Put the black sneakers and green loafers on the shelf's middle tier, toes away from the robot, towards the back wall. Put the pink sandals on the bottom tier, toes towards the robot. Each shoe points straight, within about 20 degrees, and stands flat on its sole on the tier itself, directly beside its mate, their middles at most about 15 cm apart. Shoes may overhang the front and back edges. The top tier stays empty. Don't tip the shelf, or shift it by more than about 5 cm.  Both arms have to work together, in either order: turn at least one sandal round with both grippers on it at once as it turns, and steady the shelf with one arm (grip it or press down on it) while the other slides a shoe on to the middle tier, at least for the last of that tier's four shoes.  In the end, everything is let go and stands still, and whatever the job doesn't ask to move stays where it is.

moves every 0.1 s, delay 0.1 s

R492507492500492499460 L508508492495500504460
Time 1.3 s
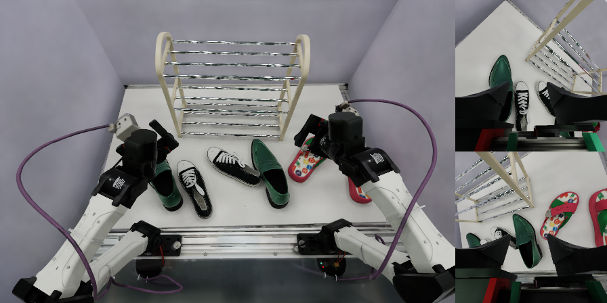C560 R568658352497560580594530481088 L445655349480542588582458539088

R484514484500485498460 L515516484491499508460
R477519477500478497460 L519522478487498512460
R472516475502474497478 L516521477487496513474
R469513477504472498483 L508514478489492513478
R469514478504471498493 L505510479492491513490
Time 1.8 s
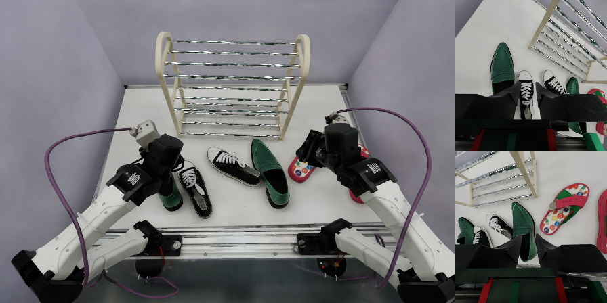C560 R563666343483563576597526501029 L455666342479555581588476540024

R469515478504471498500 L504509479492491513500
R469514479504471498500 L504509479493492513500
R468514478504471498500 L505510478492492513500
R468513478504471498500 L507511477492493514500
R468513478504472498500 L510513475490493515500
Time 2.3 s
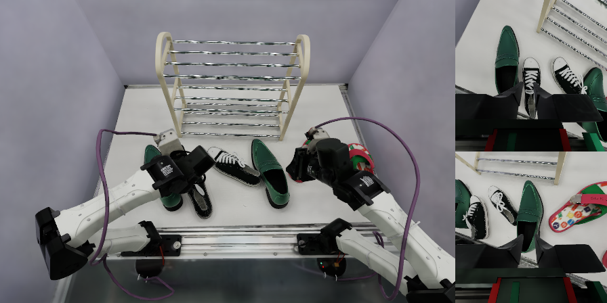C560 R553675334462565566592522532029 L462674334467563570589496545024

R469513478504472499500 L512515473489494516500
R477507485504479500500 L506508479493495513500
R478506486504480501500 L506508478492495512500
R479504488505482501500 L506507478491495511500
R478505486504481501500 L510508478490496511500
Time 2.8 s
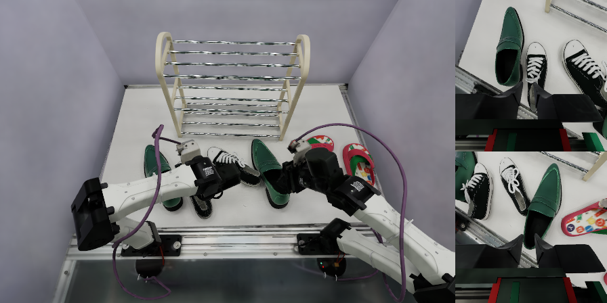C560 R546681327449567555582519553029 L468681327456565562587515547024

R483502490504486501500 L506506482492497509500
R488498496503491502500 L502503484493497508500
R492496500503495503500 L501500485494498507500
R494496501502497503500 L503500486494498508500
R494497501502497502500 L503501487494499508500
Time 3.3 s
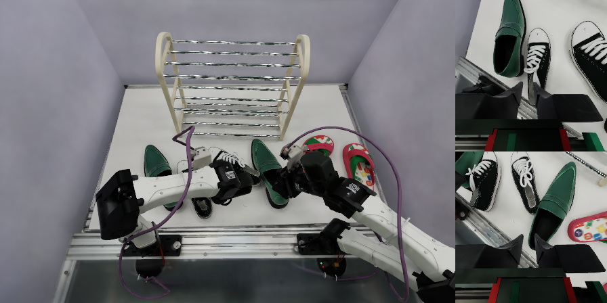C560 R542683324443566549575518563029 L473686321448567554584527547024

R495496502502498502500 L501499489495499507500
R496497502502498502500 L500497490495499506500
R497498501 L500496490496499506500
R498499500 L501497490496500507500
L500497491496500507500
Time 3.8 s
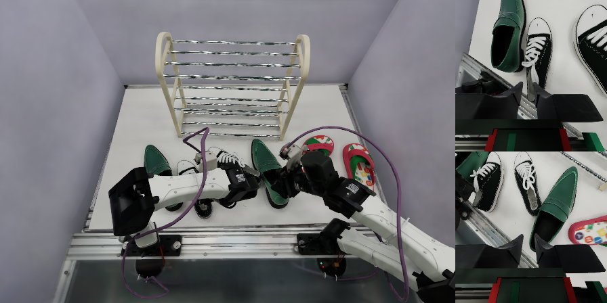C560 R541682324441564549574518565029 L475689319445567550582532546024

L498495493497500506500
L496493495498500505500
L495491496499500504500
L495491496499500505500
L495491496499500505500
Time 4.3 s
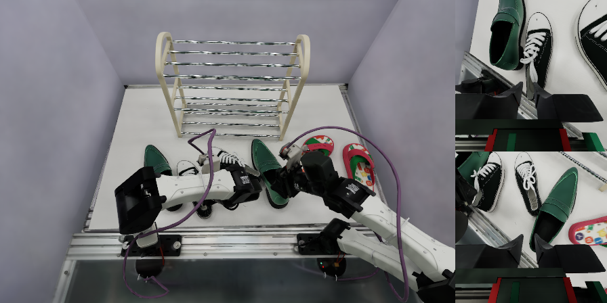C560 R540682324441564549573518565029 L476690318444567549582535546024

L495491496499500505500
L495492497499500504500
L494495498499500503500
L495497499
L497498499
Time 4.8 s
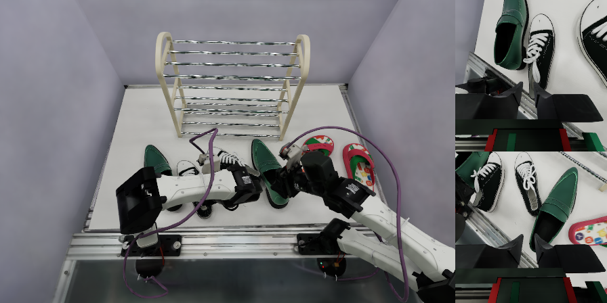C560 R540682324441564549573518565029 L475688317442566548581538545024

hold
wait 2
R499508499 L502506497
R498516498 L504512494500499500500
R498523499 L501518493
R499524500 L498524493
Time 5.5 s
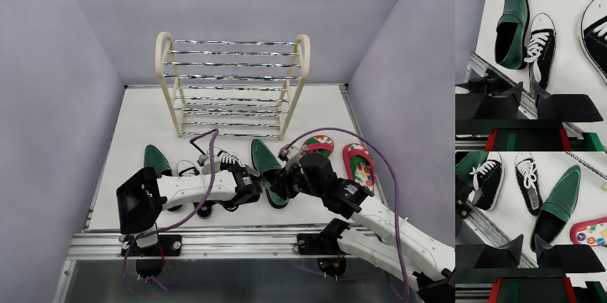C560 R540685323440565547573518566029 L476688316442566548580538545024

R498520503 L494528495
R497518505502502502500 L495530496
R497518505502502502500 L497531496
R498519505502503502500 L498531496501500497500
R498513505502503502500 L501524498501500497500
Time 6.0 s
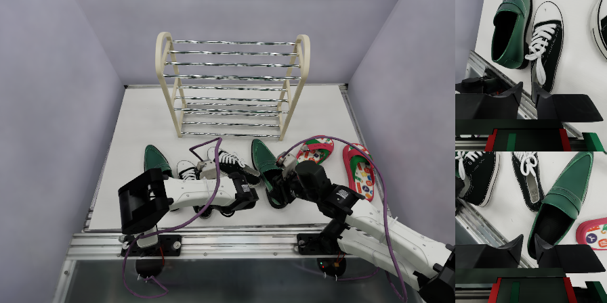C560 R540694322440565547572518567028 L472695314439564547579541546024

R500509504 L503518499501500497500
R502507502 L504512500501500497476
R503506501 L503510500501500498476
R503507500498502499500 L501510500500500499486
R504507500498502499500 L500509500
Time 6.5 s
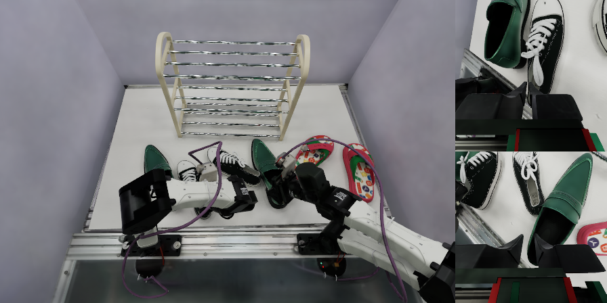C560 R539694324438562549571518568028 L472698314441565547580539546006

R504507500498502499500 L500509500
R503506499498502498500 L500508500
R503505498498501498472 L500508500
R503505498498501498472 L500508500
R503504498498501499483 L500508500
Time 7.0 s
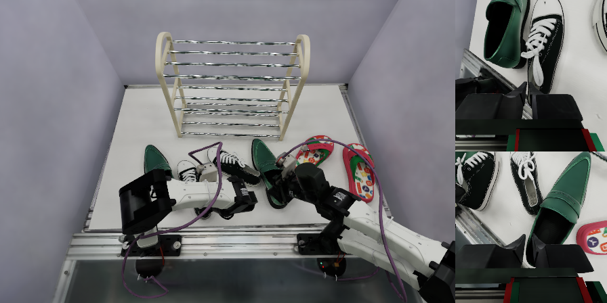C560 R539695324440562551574517565014 L472699314441565548580539546006

R499502496498498500492 L500508500
R499502496499497500492 L500508500
R499502495499497500492 L500508500
R498502495499497500492 L500498500
R498503495499497500492 L500488500
R498493495499497500492 L497475509499505498496
R499483496499497500492 L494463518498510497496
R499468496501502499492 L488448529499516496496
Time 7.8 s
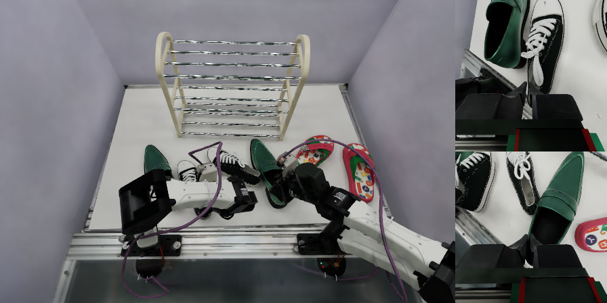C560 R540695325442563552575517564008 L472697314442566548581540543006

R499454496503506498493 L483436539502521496496
R495438496506511500493 L478430544507524499496
R490423499511515504493 L475427547513527502496
R490429507513514507493 L482443539513522504496
R485422510515516511493 L481441537516520505496
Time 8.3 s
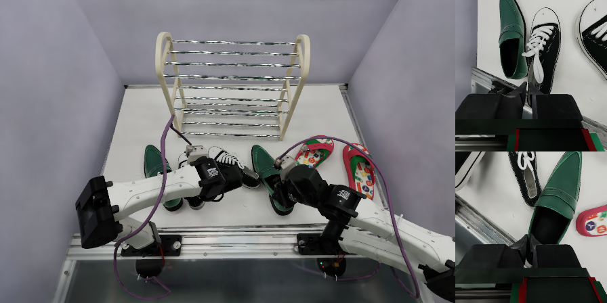C560 R539687316450572549578513561008 L465680322460572556591533524006

R481417510515518512493 L481437538518519506496
R483426513514517512493 L485445534517515504496
R478419514516517512493 L483435536520514503496
R480418518517519511493 L482430536521514504496
R486429520516518509493 L486440532519510503496
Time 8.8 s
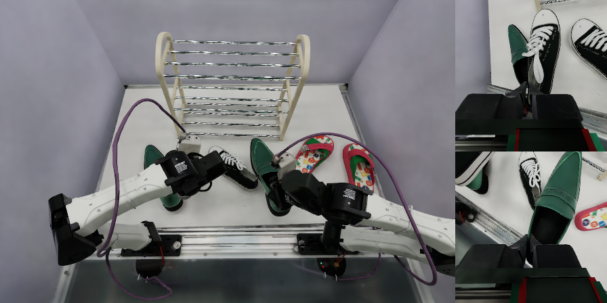C560 R534672313455569557584510553008 L460668328469568566593536507006

R484422523519518508493 L485432533520510503496
R489420528521520506493 L485426533520511504496
R495430529520518504493 L488435529519508502496
R498442525518514506493 L492447524518504500496
R507459520515511507493 L496461517516501499496
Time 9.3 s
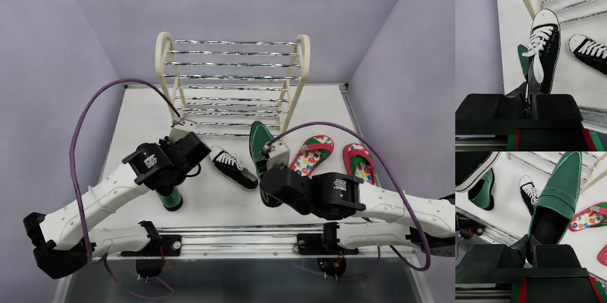C560 R526657316462564567588504547008 L456655333476562574592539497006

R509465517513510506493 L497468516514499498496
R506464517513509508493 L498469516514497497496
R504463516512508508493 L498470516514496495496
R503465515512507508493 L498471515514496495496
R503470513510506507493 L498478512512496496496
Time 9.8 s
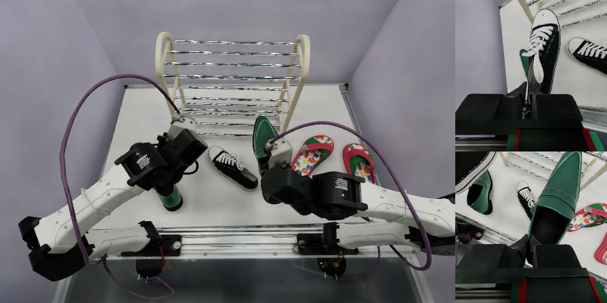C560 R527653317464560572590504543008 L456650336478558578591540496006

R504480511508505505493 L498485508509497497496
R503490509506504502493 L499492504505498498496
R501496506504502500493 L500497502
R500500504
R499502502
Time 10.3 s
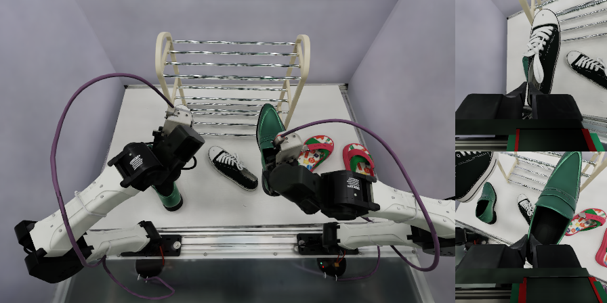C560 R528647320464553577592506539008 L455646338477552582592539501006

R499503500
R499504499
R500504499 L501502499
R500504499
R500504499
R500504499
R500504499
R500504499
R498500508498500501493 L506492510502504498496
R496496516497500503493 L512483521506508496496
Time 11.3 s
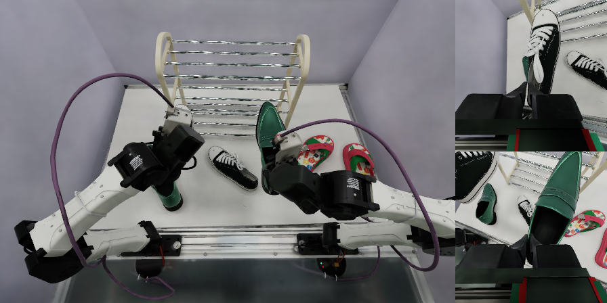C560 R528647320464552578592505539008 L455645338477552582592538502006

R495494515497499504493 L514481522506508495496
R494490524497496505493 L516481529506508495496
R492485529498493505493 L516482534505508495496
R490484527499492506493 L514487532504507496496
R489480531500492506493 L515492537502506497496
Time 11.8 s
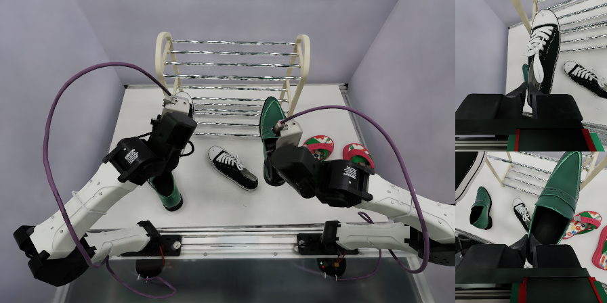C560 R531647330469554578594504535008 L455640346479548585593536503006

R487477531501490507493 L517494540501506497496
R486475531501490508493 L517494540501505497496
R488475537502492509493 L516495543502505497496
R487475537503491509493 L517496544503506496496
R484474536503491510493 L515494542503506496496
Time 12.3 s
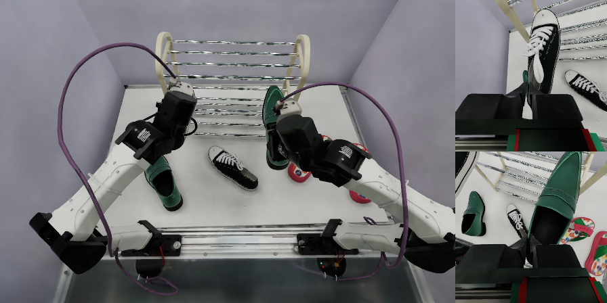C560 R533647345470557576594503534008 L456641360477549584593537504006

R484473539504492510493 L515495545504506496496
R484472541505492510493 L515496547504506496496
R484471539506492510493 L515497544504506496496
R486471542506493510493 L514497542503506496496
R487471544506494510493 L513496538504506496496
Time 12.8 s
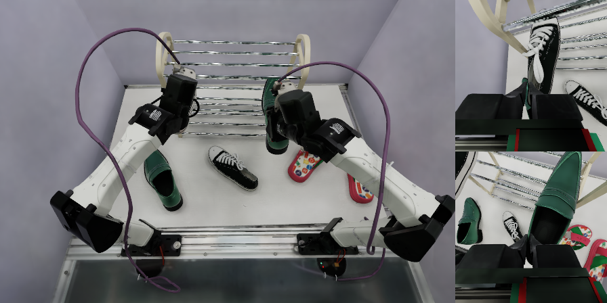C560 R534648360471559575594503534008 L456643375475549583592538505006

R488471542506494510493 L513494533504506495496
R488472541506494509493 L512495536505506495496
R488472540506494509493 L511495540505505495496
R487468543507494510493 L511498533505504495496
R486465546508495511493 L510500523505504495496
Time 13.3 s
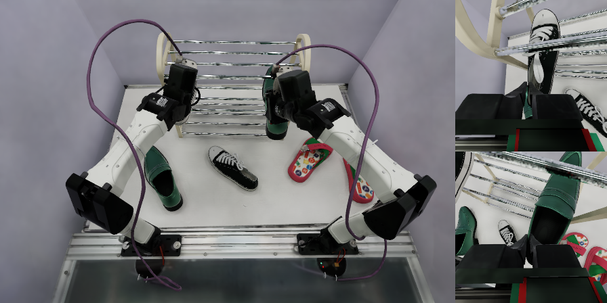C560 R535648375473561574595503532008 L455645384474550583593537506006

R487469534509496511493 L510504510504505496496
R487474521509496511493 L509506505502505497496
R489482506507495510493 L508507503502505497496
R489488501506495509493 L508505502501505497496
R490488500505495509493 L507501503502505497514
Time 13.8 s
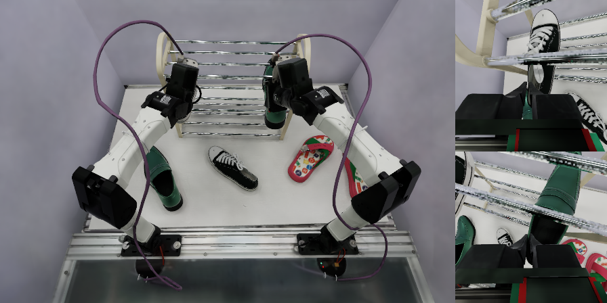C560 R535647384473559576595504530008 L456647387474550583593537507006

R490487499505495508493 L506498503503505497511
R490487499504495508493 L506498503503505497509
R490487499504495508493 L504503499499505498500
R490487500504495508518 L507499494496505500500
R490487500503495508518 L511493490495505500500
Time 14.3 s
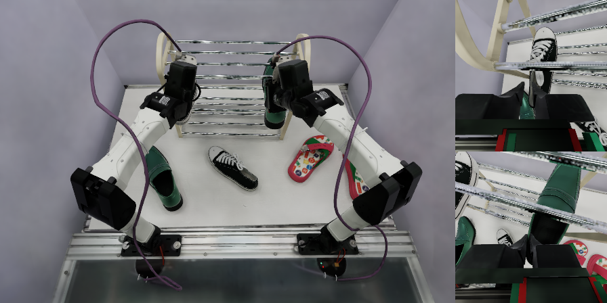C560 R535648384473558577595504530008 L456644389475545586594534510016

R490488499503495508516 L516483482495505500500
R491498492498494505500 L519480476494505501500
R494498489497495503500 L518496477491506502500
R495493491498496503500 L514510482490506502500
R496486492500497503500 L508521488489505503500
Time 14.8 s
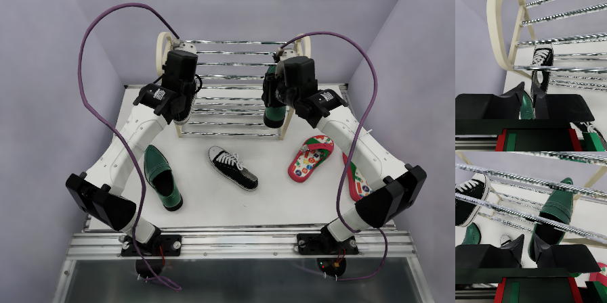C560 R533641387468549581594507532025 L459631386475541588594531512016

R496480492501497503500 L507523490489505503500
R496479493502497503500 L508521492490505502500
R498479492502498503500 L509520493491506502500
R499484491502499502500 L510517495492506501500
R499486491 L510515497494505500500
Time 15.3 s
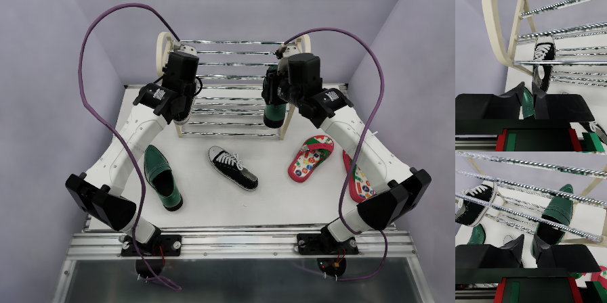C560 R533636385465545582593509535025 L458633384475544586594534510016

R498488491501500501500 L507512498495504500500
R499490493501500501500 L505509500497503500500
R499491493 L502506500
R498491492501500501500 L501504501
R497493493 L499502501
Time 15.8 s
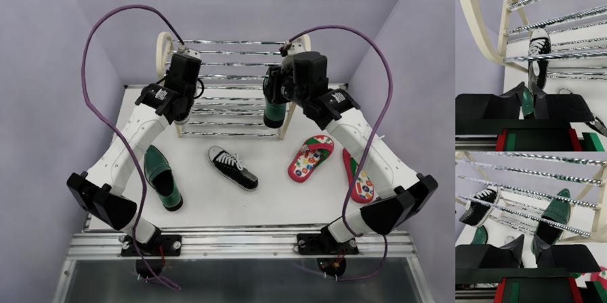C560 R534632384464542583593510535025 L461636383479549585594534504016

R497496495
R497500497 L499499501
R497503498 L499499501
R497503498 L499498501
R498503498 L499497501
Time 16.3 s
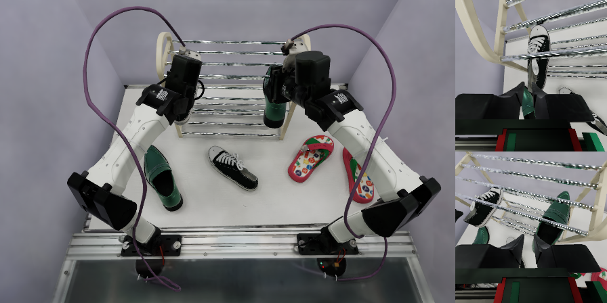C560 R533630383463540584593510536025 L461637383479550584594534504016

R498503498 L499496501
R500503499 L499497501
R501503499 L499497501
R501503500 L499497500
R501504500 L499498500
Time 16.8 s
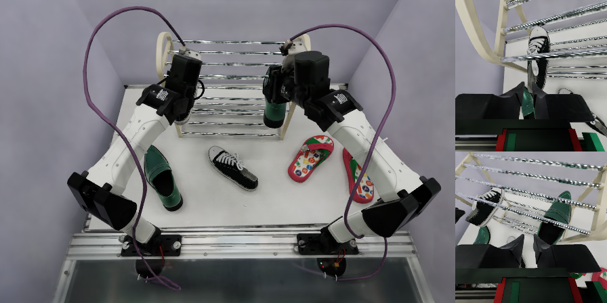C560 R533629382463540584593511536025 L461637383479549585594534504016

R500504501 L498498500
R500504501 L499498500
R500504501 L499498500
R499503501 L499498500
R499502501
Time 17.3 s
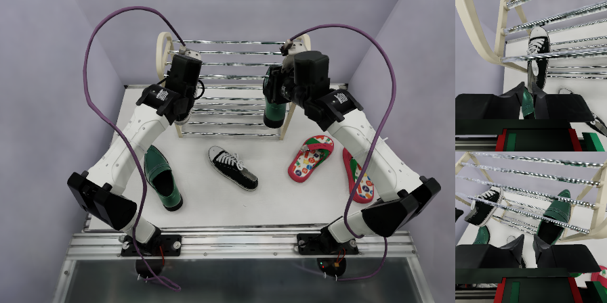C560 R533630382463541584593510536025 L461637383479549585594534504016

R500502501 L499498500
L499499500
L499498500
hold
R491505489498496500500 L500497487501500497512
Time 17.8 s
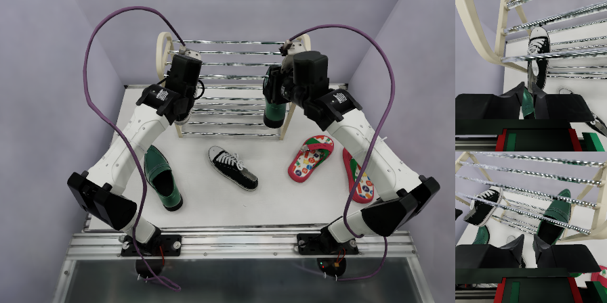C560 R533630382464541583593510535025 L461637383479549585594534504016

R482511478495492499500 L501496474501501494512
R476515470493489498500 L501495464501502491509
R479526465490487498500 L501502458500503489500
R485534464489486498500 L500512457498503488500
R490541462488486498500 L501526458496504488500
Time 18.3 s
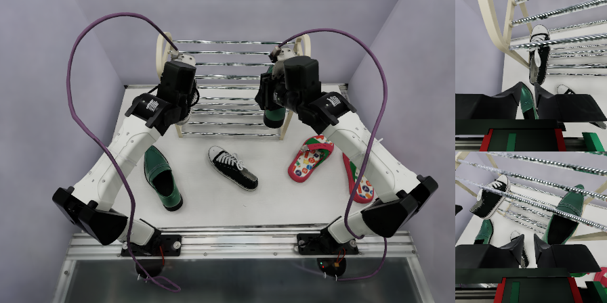C560 R526636375457548577589511544025 L459634372483547586596527505028

R493530467491487499500 L505526469495504489500
R493527468492486501500 L507529473496504489500
R494528470493486501500 L507529475497503488500
R495535468492485501500 L505536470496503488500
R494527475494486501500 L506527475497503489500
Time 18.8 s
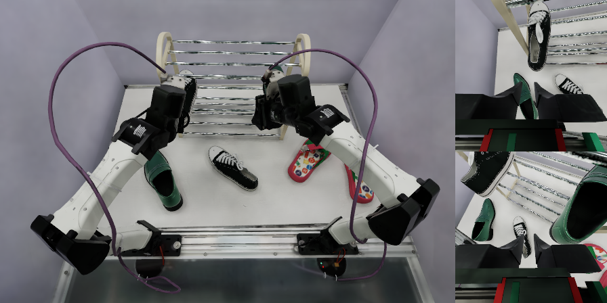C560 R524651365450559563584516552025 L456645360488553584598519502028

R494526477495485502500 L507524477498503488500
R494527478496485503500 L507527478498503488500
R495534476495484503500 L506536475496503488500
R495527479496485503500 L506530479496503489500
R495525481496485504500 L507528479497502489500
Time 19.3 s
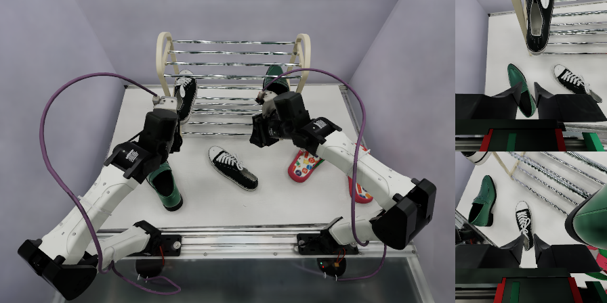C560 R522666356443566548576522561025 L454655350494555583600510501028

R496526483497485504500 L506529479497502488500
R498535481495484504500 L504537474496501488500
R499530484495486503500 L505530478496502489500
R497530485495485504500 L506529479496501489500
R495534486494485504500 L506530478496501489500
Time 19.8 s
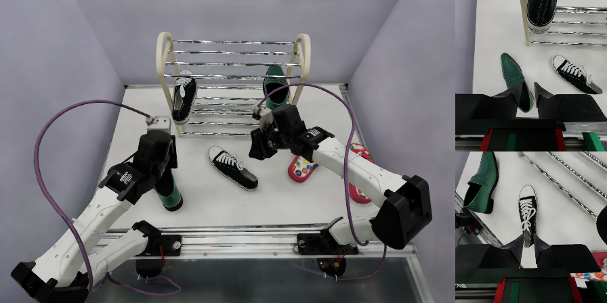C560 R522676351436568536568527568025 L453663343498556583600501502028

R496542483492484504500 L505536475494501489500
R497539484492485503500 L505531477495501490500
R498523488496489503500 L507527479495501490500
R498508493499492504500 L507526480494501491500
R499500496501494504500 L507527480493501492500
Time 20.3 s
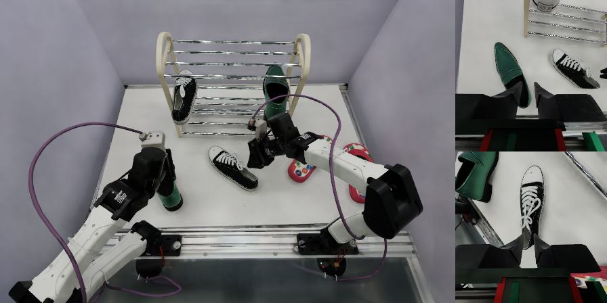C560 R520688347432570522559534573025 L452672335503557582599489503028

R500501496500495504500 L506524481493502493500
R501501495499496503500 L505522482493502494500
R501502495499497503500 L505521484493502495500
R501502496499497502500 L504521485493502496500
R501502496 L504520486493502497500
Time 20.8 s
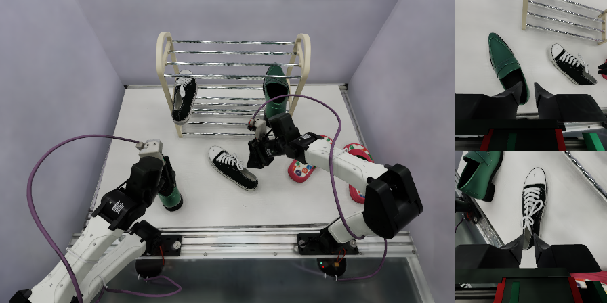C560 R520688347430569520556535575025 L452675331506557582599483504028

L504520485493502497500
L504519486493502497500
L505518487493502497500
L505516490494502498500
L505514491494502499500
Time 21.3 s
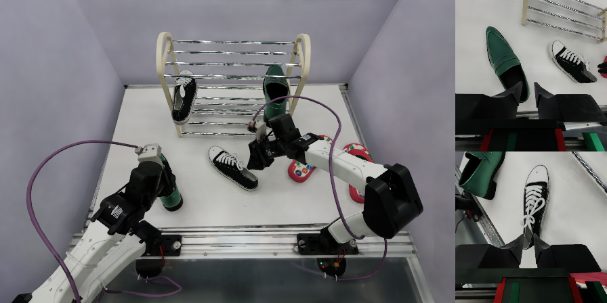C560 R520689346429568518554536576025 L452678329507558581598481505028

L504513492494502499500
L503512493494502500500
L503512493494502500500
L502511494495501500500
L502509495496501500500
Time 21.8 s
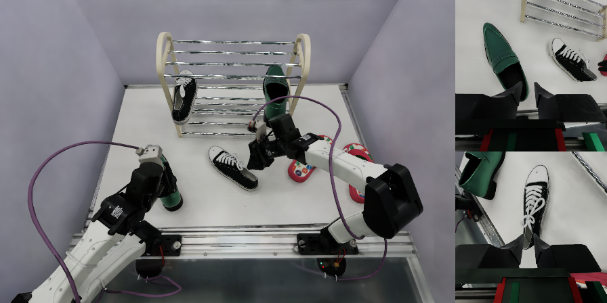C560 R520689346429568518554536576025 L453680328509560580598480504028

L502506497
L502502499
hold
hold
hold
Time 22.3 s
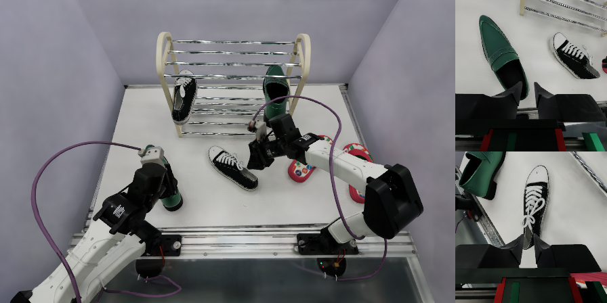C560 R520689346429568518554536576025 L453681327509562578598480504028

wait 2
R497503496500505500500
R494506492500510500500
R491507488500514499500
R487506488501516500500
R488502495501513500500
